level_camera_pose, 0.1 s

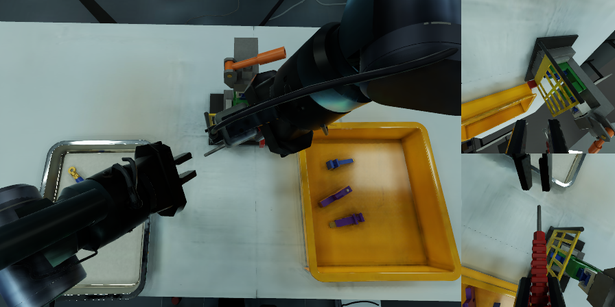R 48 378 158, -37 93 3, -42 -19 89, 16. L -77 437 107, 55 66 51, -26 -44 86, 22. Camera 612, 1 96 29, 100 -1 0
R512594289463593503458481589016 L481609277555566551474456586022

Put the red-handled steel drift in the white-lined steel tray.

R512594289463593503458481589000 L496597282573550547459476588023
